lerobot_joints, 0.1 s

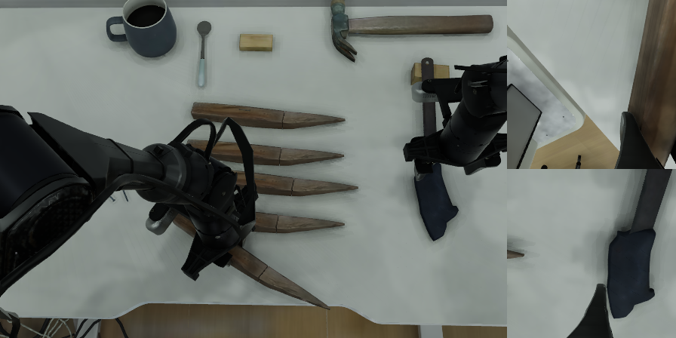R joints 7 124 -59 -2 30 4, 334 -258 87, 0 0 -100, 10 -100 0, 68. L joints -42 124 -57 -10 28 -90, 216 63 66, -8 -8 -99, 82 -57 -2, 27. Camera -5 0 842, 41 3 -91, 0 -100 -3
{"right_j1.pos": 6.8, "right_j2.pos": 123.6, "right_j3.pos": -59.1, "right_j4.pos": -1.7, "right_j5.pos": 29.7, "right_j6.pos": 3.8, "right_grip.pos": 69, "left_j1.pos": -42.3, "left_j2.pos": 123.7, "left_j3.pos": -56.8, "left_j4.pos": -10.2, "left_j5.pos": 27.6, "left_j6.pos": -90.2, "left_grip.pos": 27}

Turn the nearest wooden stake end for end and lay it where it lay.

{"right_j1.pos": 6.9, "right_j2.pos": 129.2, "right_j3.pos": -59.3, "right_j4.pos": -1.7, "right_j5.pos": 24.5, "right_j6.pos": 2.7, "right_grip.pos": 70, "left_j1.pos": -41.0, "left_j2.pos": 125.5, "left_j3.pos": -52.6, "left_j4.pos": -15.7, "left_j5.pos": 17.9, "left_j6.pos": -106.4, "left_grip.pos": 0}
